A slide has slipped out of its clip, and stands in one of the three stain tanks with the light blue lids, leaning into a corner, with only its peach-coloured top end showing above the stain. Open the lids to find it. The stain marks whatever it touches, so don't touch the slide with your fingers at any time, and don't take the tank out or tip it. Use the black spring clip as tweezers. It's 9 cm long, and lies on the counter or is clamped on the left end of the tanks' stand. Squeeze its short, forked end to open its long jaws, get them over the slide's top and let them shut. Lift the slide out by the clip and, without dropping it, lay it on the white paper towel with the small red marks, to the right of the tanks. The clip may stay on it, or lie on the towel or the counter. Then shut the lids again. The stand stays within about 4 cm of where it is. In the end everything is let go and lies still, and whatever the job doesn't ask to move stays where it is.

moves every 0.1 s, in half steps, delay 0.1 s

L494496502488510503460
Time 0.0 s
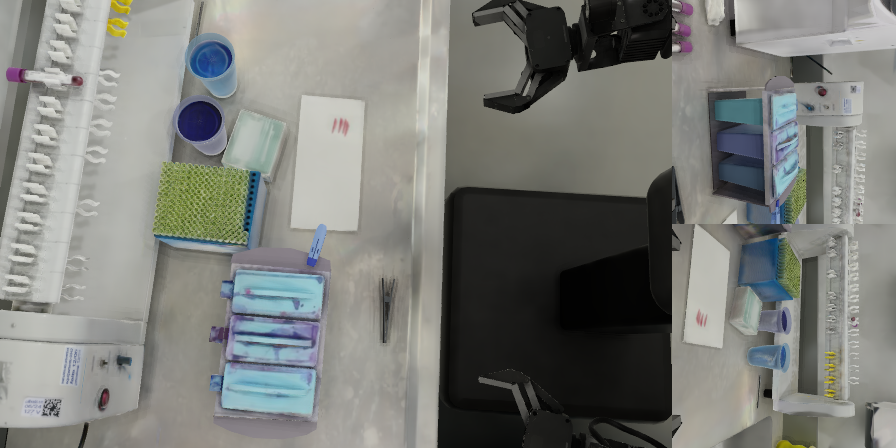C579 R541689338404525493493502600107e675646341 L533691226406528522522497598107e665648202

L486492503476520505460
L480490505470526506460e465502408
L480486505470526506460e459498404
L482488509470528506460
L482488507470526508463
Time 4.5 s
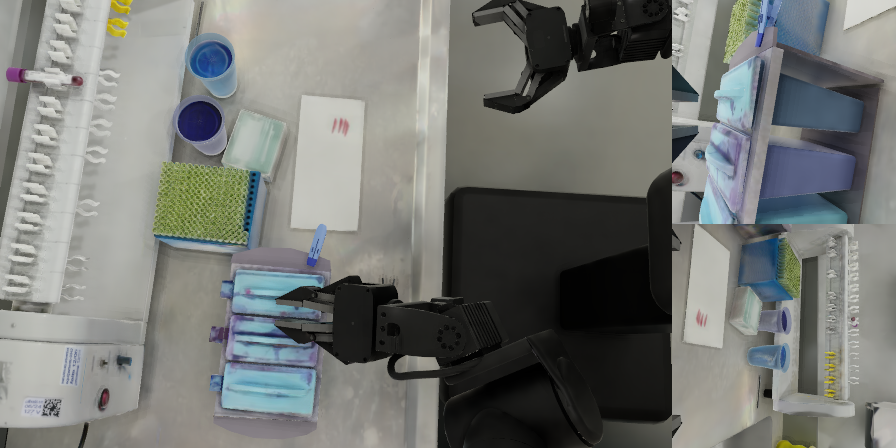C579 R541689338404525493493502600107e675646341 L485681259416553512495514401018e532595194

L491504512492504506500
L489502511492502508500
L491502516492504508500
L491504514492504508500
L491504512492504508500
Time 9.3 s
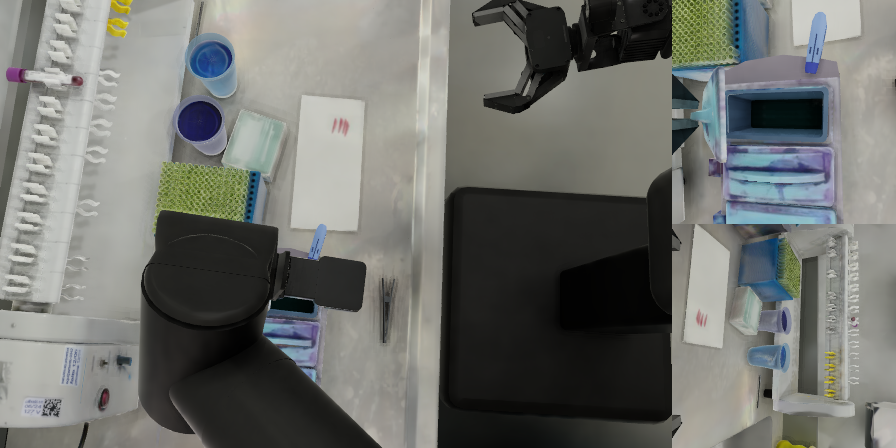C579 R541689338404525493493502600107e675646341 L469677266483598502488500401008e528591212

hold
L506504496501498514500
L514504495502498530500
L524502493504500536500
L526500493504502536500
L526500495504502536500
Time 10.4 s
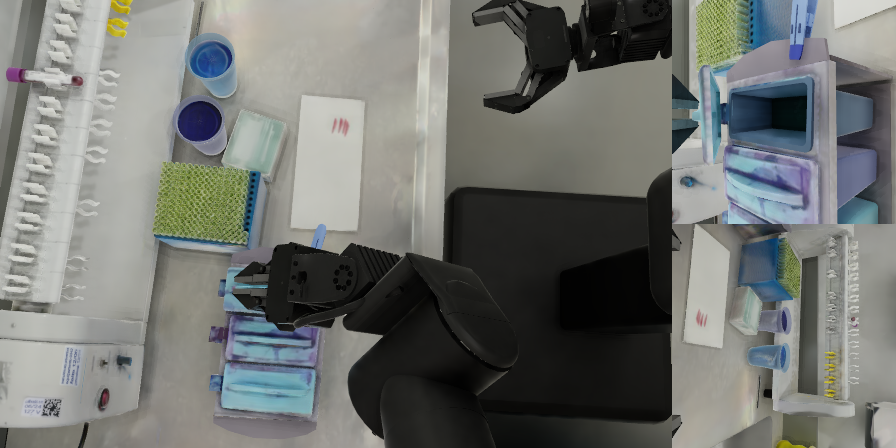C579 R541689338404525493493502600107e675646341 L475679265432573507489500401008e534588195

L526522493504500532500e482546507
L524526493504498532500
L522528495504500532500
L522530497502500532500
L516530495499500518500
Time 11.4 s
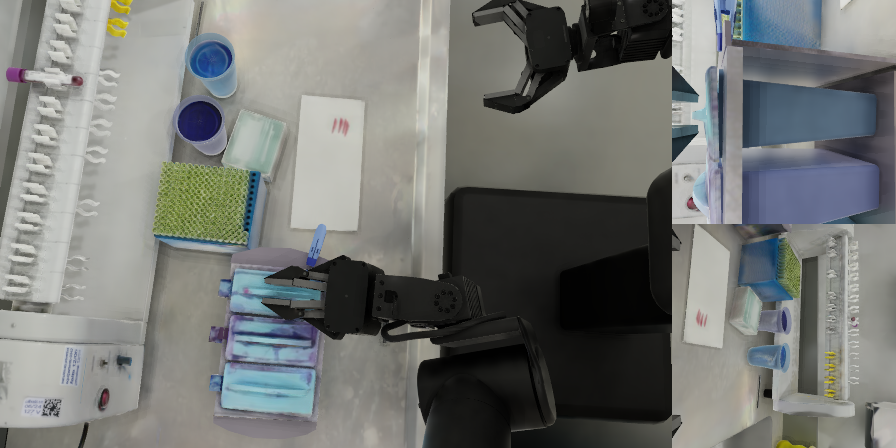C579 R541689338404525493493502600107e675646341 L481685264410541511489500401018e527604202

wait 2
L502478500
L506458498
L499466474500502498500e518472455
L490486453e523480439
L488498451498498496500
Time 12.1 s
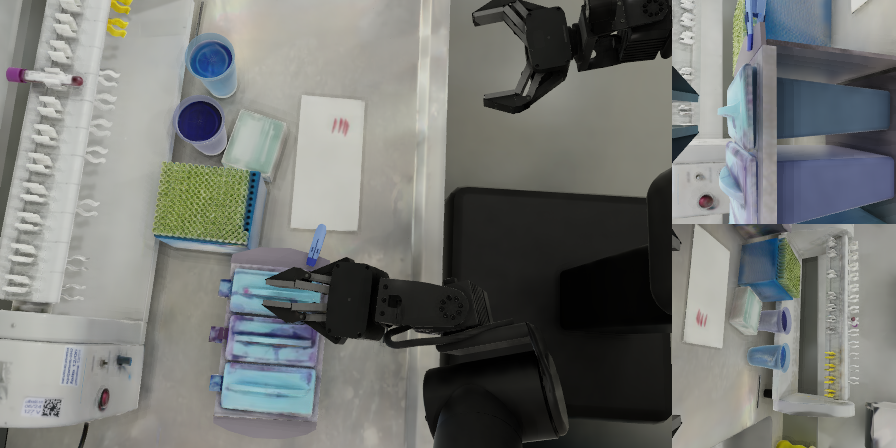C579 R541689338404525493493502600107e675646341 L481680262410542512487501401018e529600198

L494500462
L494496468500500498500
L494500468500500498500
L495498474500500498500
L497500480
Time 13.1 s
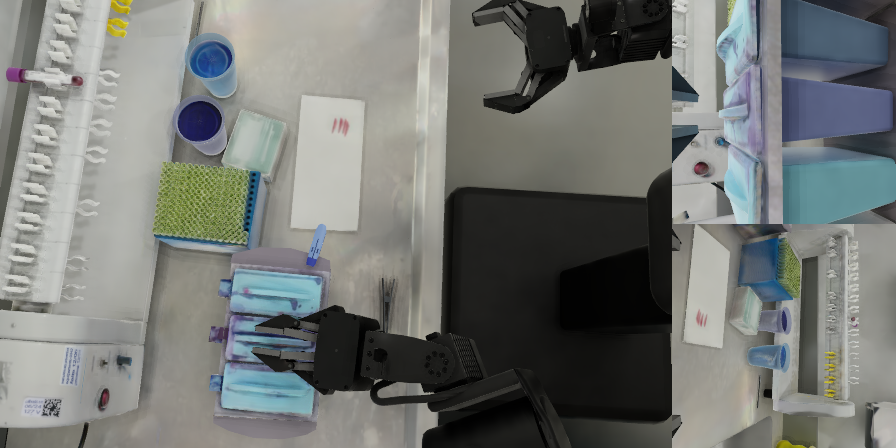C579 R541689338404525493493502600107e675646341 L479681250412546512487500401018e535597186

L502512500
L502506498
hold
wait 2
L498516500502502506500
L496532502503504512500
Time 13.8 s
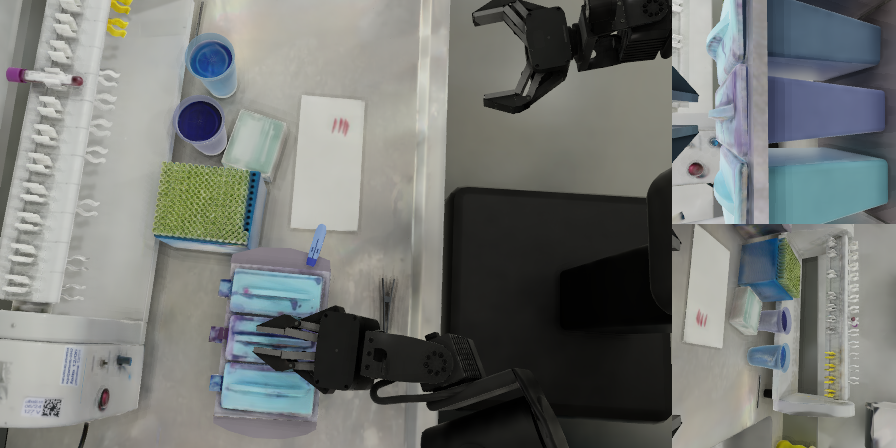C579 R541689338404525493493502600107e675646341 L479682250411544512486500401018e534598187

L500534496500500506495
L504520496498498500495
L500502502500500500495
L500500502500500500495
L500500502500500500495
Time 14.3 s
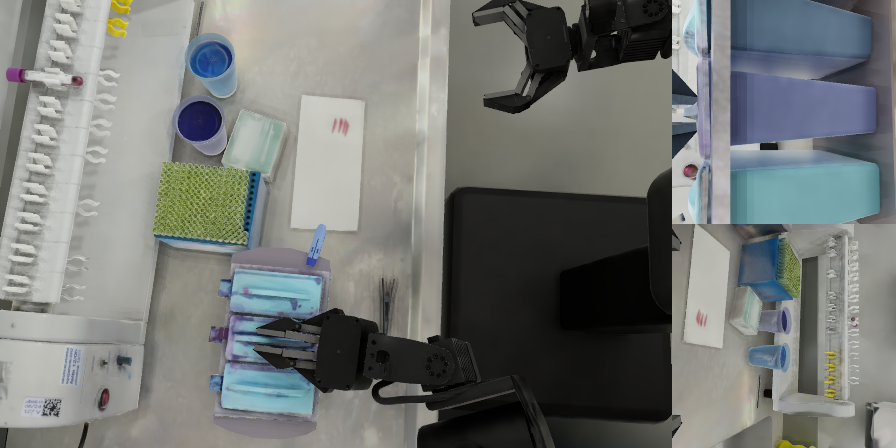C579 R541689338404525493493502600107e675646341 L479687250410541513486500401013e532604189

L500500500500500500495
L500500500500500500495
L500500500500500500495
L500500500500500500495
L500502498500500500495
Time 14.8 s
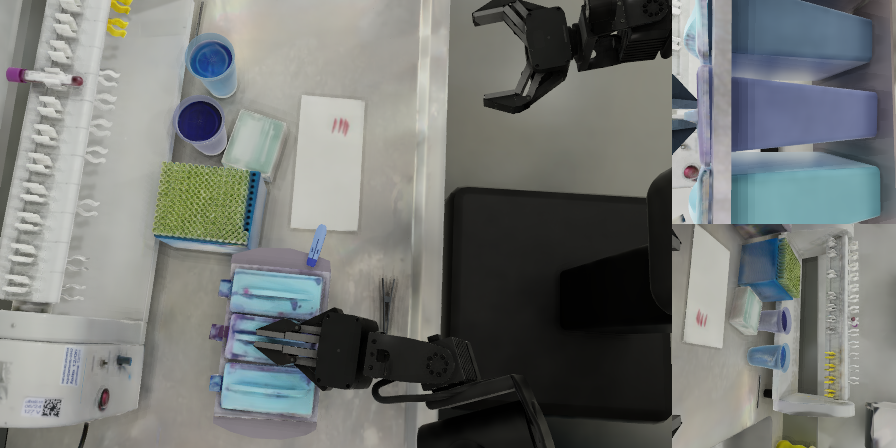C579 R541689338404525493493502600107e675646341 L479686250410541513486500401008e532603189

L494490500500500500509
L490478500
L486474501497500486500
L484476501496500470500
L482468505498500468500
L480464505498500468500
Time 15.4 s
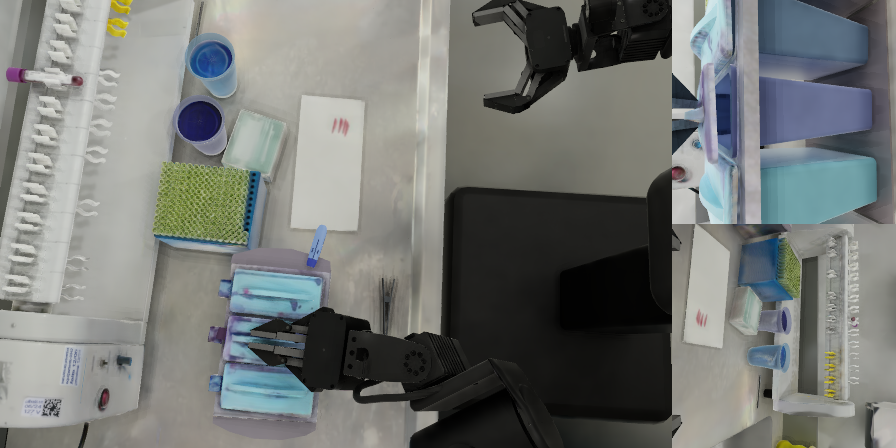C579 R541689338404525493493502600107e675646341 L477685250418556512486500401008e535594187

L478468507496500468500
L474468507496500468500
L472470507496502468500
L472472507496502468500
L472476507496500470500
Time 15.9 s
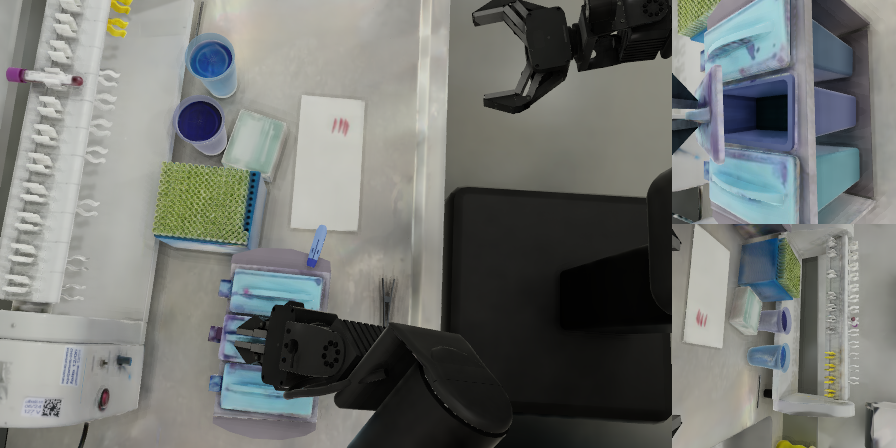C579 R541689338404525493493502600107e675646341 L474681251442581509486500401008e539582188

L472480507496500468500
L480486505497500482500
L480490505497500486500
L488498503495500478500
L484496505497500478500
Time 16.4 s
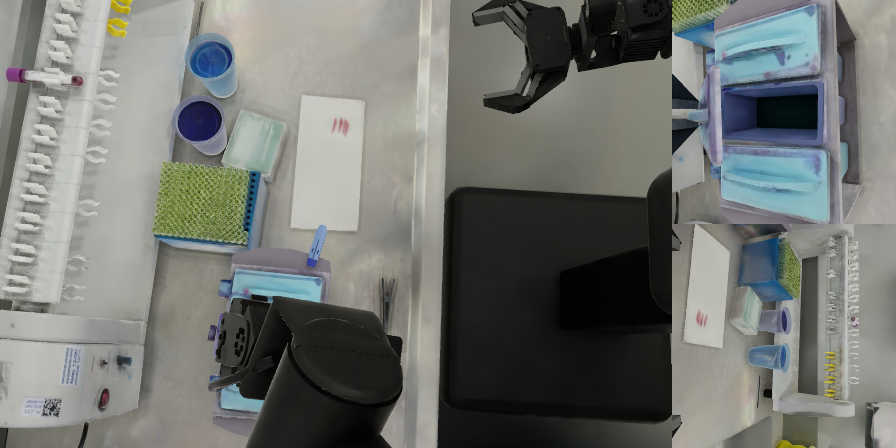C579 R541689338404525493493502600107e675646341 L470678251463593505486500401008e537580197

L484498505497500478500
L484498505497500476500
L484500505497502478500
L490502503499500488500
L494504504e492518506
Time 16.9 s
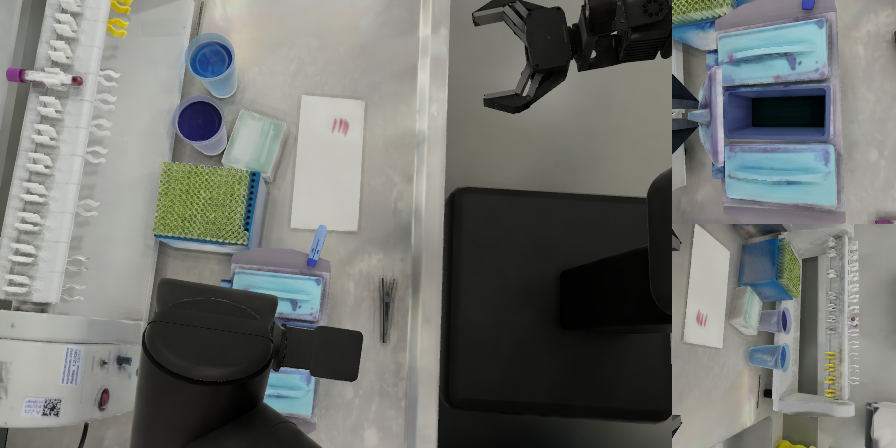C579 R541689338404525493493502600107e675646341 L467677252482598503486501401008e531585209

Le496510496
hold
hold
hold
L510502500501502516500
L518502501502502532500
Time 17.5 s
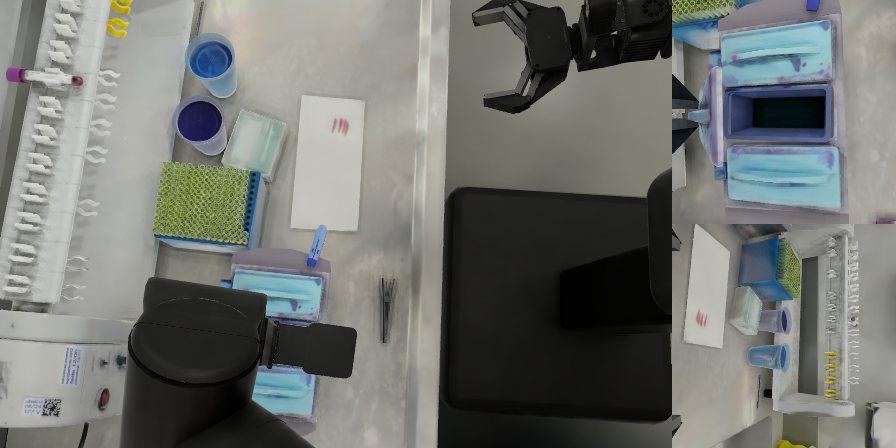C579 R541689338404525493493502600107e675646341 L466678252480598503486500401008e531586208

L528498499504502534500
L526498497506502534500
L524500497506500536500
L524500497506500536500
L524504499506500536500
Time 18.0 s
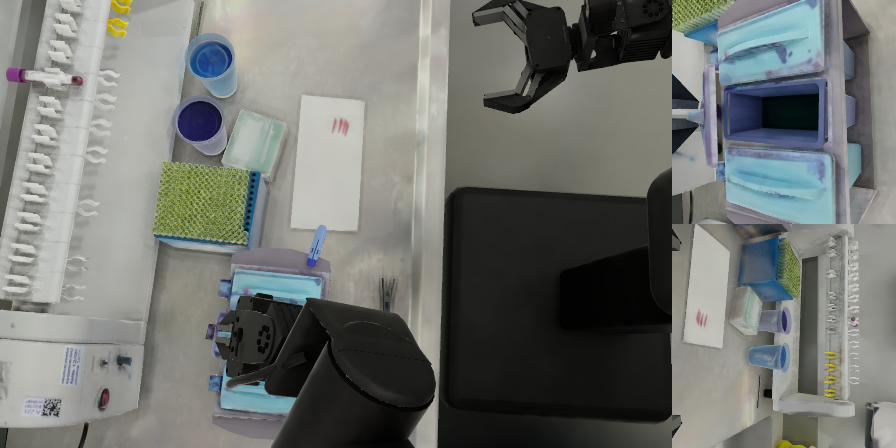C579 R541689338404525493493502600107e675646341 L470679252449586506486499401008e538581192

L524506497506500536500
L526512497506500534500
L526518497506500532500
L524520497506500532500
L524524495506500532500
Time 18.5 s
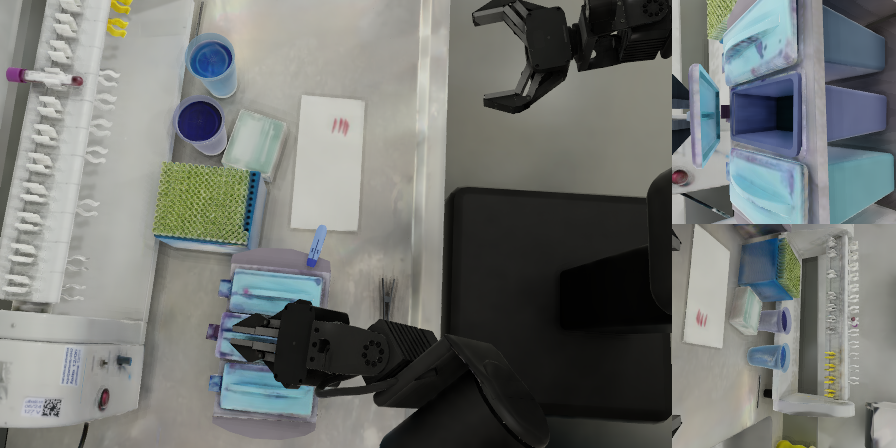C579 R541689338404525493493502600107e675646341 L474680251422562511486499401008e538588186

L524526495506500532500
L522528497504500532500
L518532497501500516500
L514532499e492534504
L504512500500500500514
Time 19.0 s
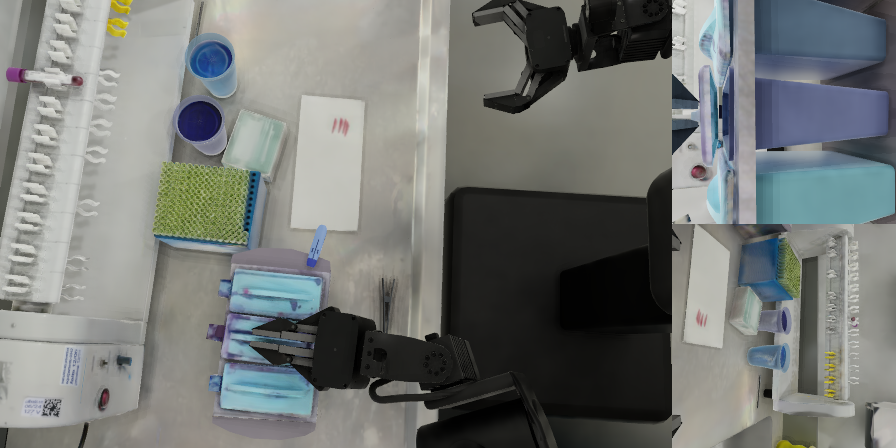C579 R541689338404525493493502600107e675646341 L478684250410541513486499401008e532601189

L500502500500500500511
L498498500500498502507
hold
hold
hold
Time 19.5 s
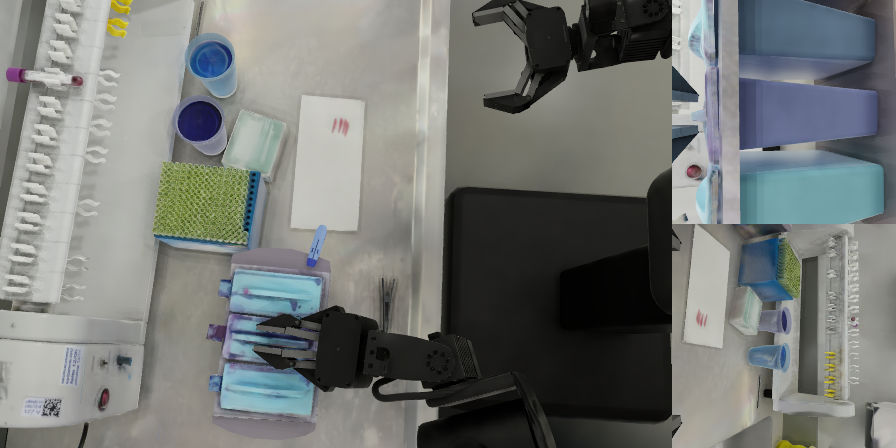C579 R541689338404525493493502600107e675646341 L479686250410541512486499401018e532602189

L502478500
L506458498
L503468472500500498500
L497488450500498496500
L497500450498494496500
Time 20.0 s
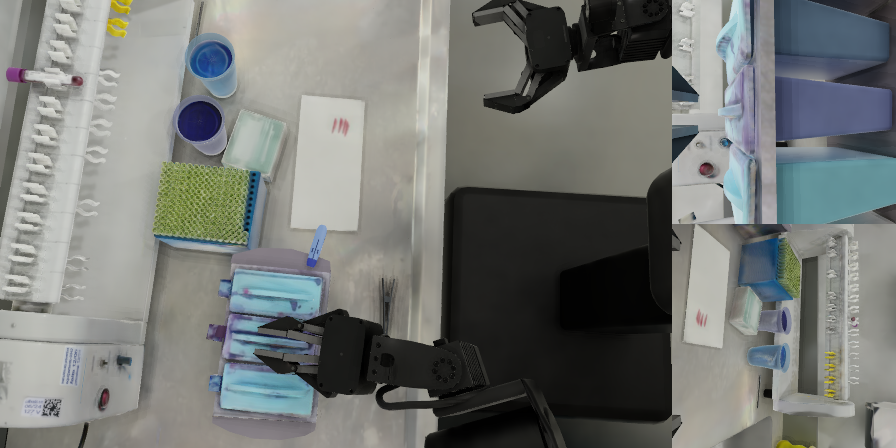C579 R541689338404525493493502600107e675646341 L479681248410542513485500401018e535598185

L498500462
L498500468500498498500
L498502468
L499498474500498498500
L501500480
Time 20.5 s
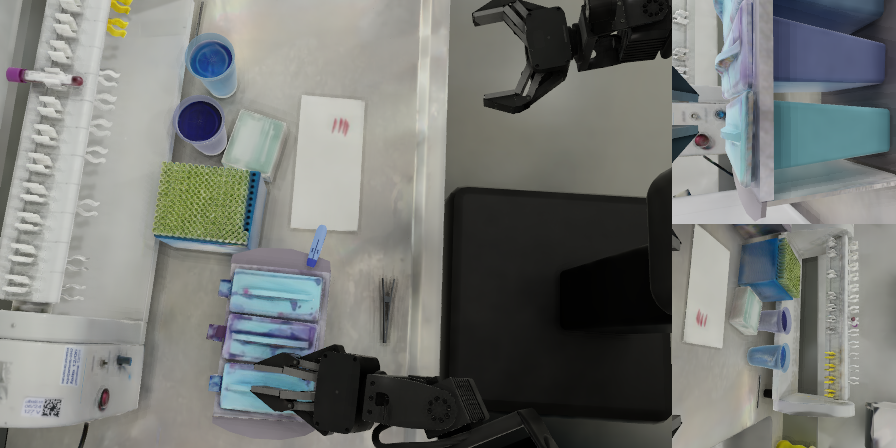C579 R541689338404525493493502600107e675646341 L479681239411544511488500401018e539596179

L499498482
L499500488500498498500
L500506494
L500510500
L500516500
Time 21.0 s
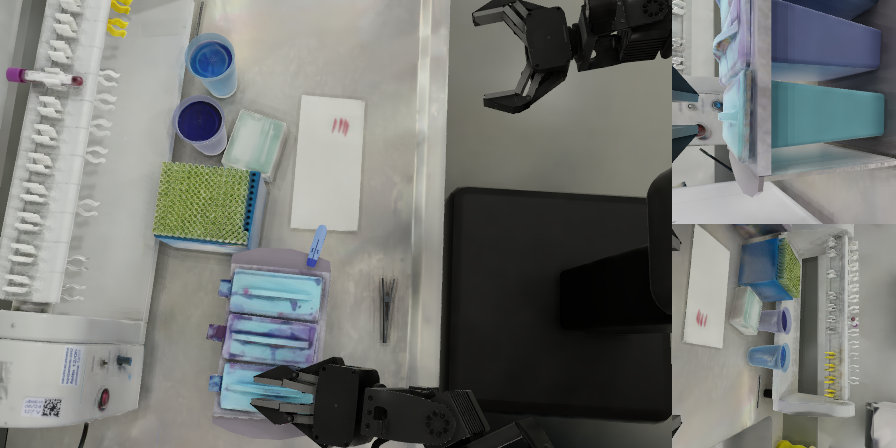C579 R541689338404525493493502600107e675646341 L479682236412546510489500401018e541595177

L500510500
L500504500
hold
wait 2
L498514502500502508500
L494526502501502514500
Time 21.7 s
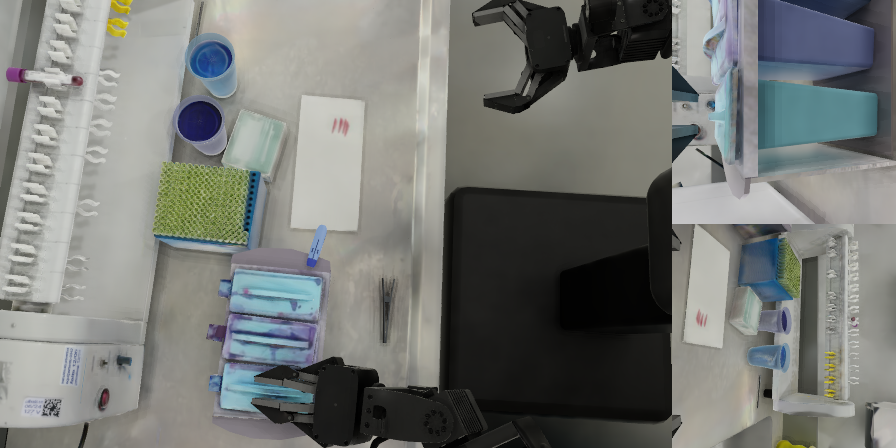C579 R541689338404525493493502600107e675646341 L478683236411544510488500401018e540597177

L500532498500500506495
L504520496498500498495
L500502500500502500495
L500500500500500500495
L500500498500500500495
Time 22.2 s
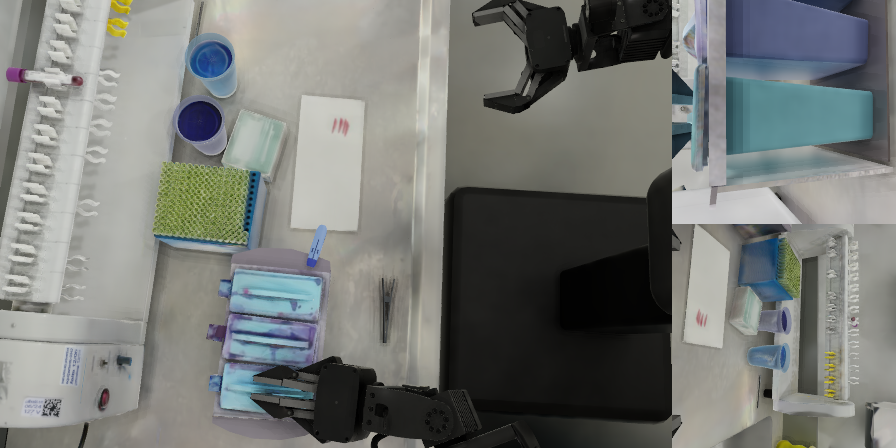C579 R541689338404525493493502600107e675646341 L478687236409540511487500401013e538602179

L500500500500500500495
L500500500500500500495
L500500500500500500495
L500500500500500500495
L500500500500500500495
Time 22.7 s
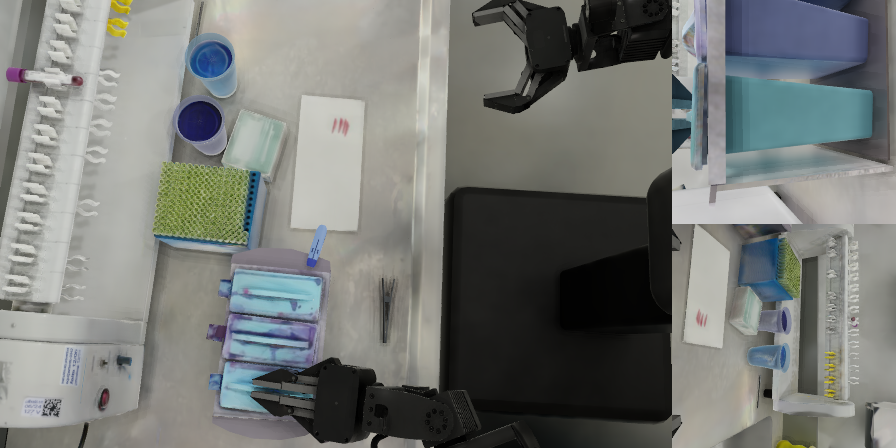C579 R541689338404525493493502600107e675646341 L478687236409540511488500401007e538602179

L496488500500500500508
L492476502
L488474501499500486500
L486478503496500470500
L482468505496500466500
L478464507498502468500
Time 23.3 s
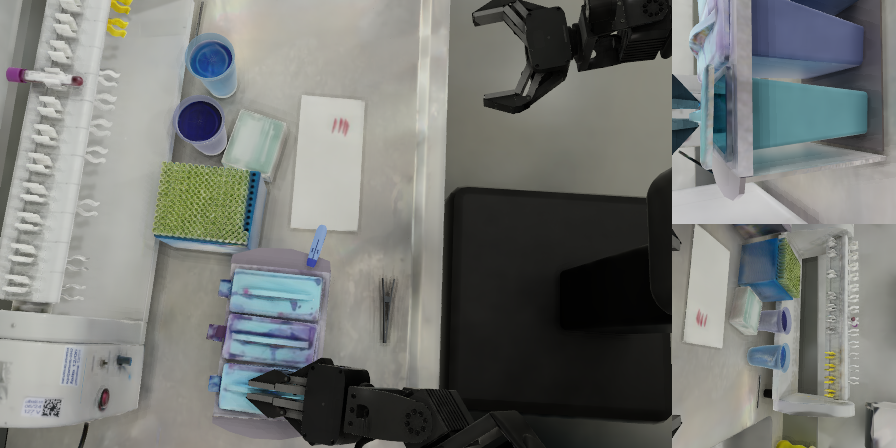C579 R541689338404525493493502600107e675646341 L477686236418556509488499401008e541593178

L476466507498502470500
L474468505496500470500
L472470507496500468500
L472472507496500468500
L472476507496502468500
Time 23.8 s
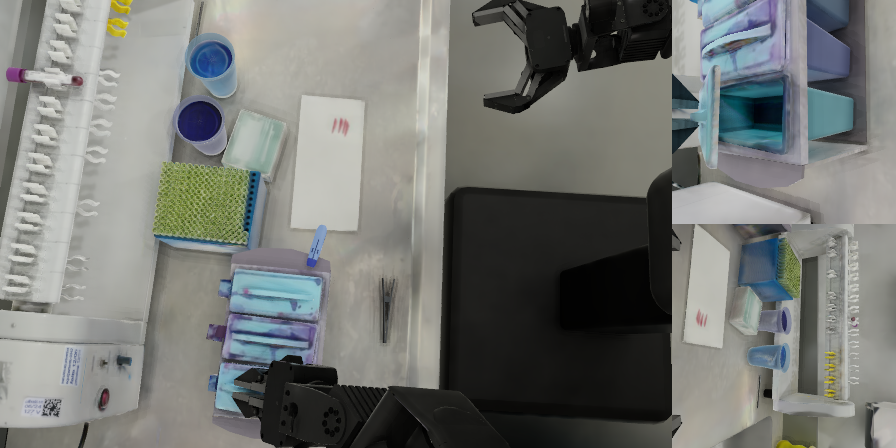C579 R541689338404525493493502600107e675646341 L474682236441581507488500401008e545579182

L472480507496502468500
L478486505497500484500
L480490505497500486500
L488498503497500476500
L484494503497500478500
